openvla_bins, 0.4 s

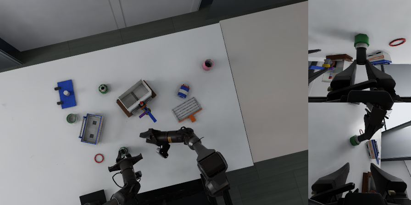R -41 175 1416, -87 9 48, -46 -49 -74, 60. L -152 243 1397, -27 -55 79, -93 37 -5, 27. Camera 1499, 0 -15 -99

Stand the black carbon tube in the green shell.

128 128 128 128 128 128 153 128 128 131 128 128 129 55
